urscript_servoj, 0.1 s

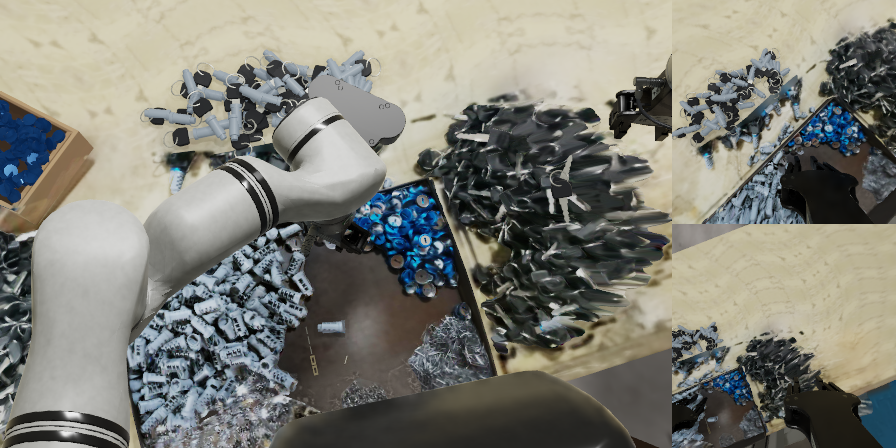R joints 45 60 -123 -82 -95 -87 227, 336 -328 187, 0 0 -100, -28 -96 0, 35. L joints -83 -113 150 46 97 67 -203, 323 5 55, 0 0 -100, -64 -77 0, 24. Camera 118 43 1016, 22 -5 -97, -22 -98 0
servoj([0.7876, 1.0510, -2.1457, -1.4388, -1.6542, -1.5117, 3.9694]) # right
rq_move(112) # right
servoj([-1.4549, -1.9687, 2.6228, 0.8075, 1.7004, 1.1636, -3.5380]) # left
rq_move(159) # left

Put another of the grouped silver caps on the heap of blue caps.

rq_move(108) # right
servoj([-1.4495, -1.9805, 2.6262, 0.7916, 1.7029, 1.1556, -3.5298]) # left
rq_move(163) # left
